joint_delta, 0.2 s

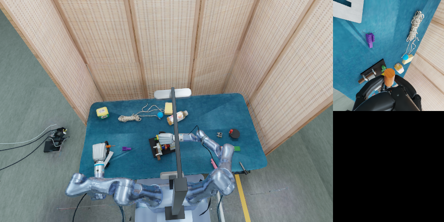R joints 49 -109 60 -54 -35 -43 203, 427 41 97, 28 6 -96, -25 97 -1, 11, tips -27 101 105, -49 110 130, -52 87 95, -55 85 65, -70 83 53. L joints -14 -72 10 -94 74 106 11, 333 409 209, 54 -49 -69, 81 7 58, 15, tips 19 102 110, 43 112 135, 38 76 82, 48 74 63, 62 70 51. Camera -181 36 1406, 54 -2 -84, -6 -100 -1

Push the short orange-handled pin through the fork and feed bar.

R508498505513504493498489t500500500i500499500 L500500500500500500500485t500500501i500499500l500500500
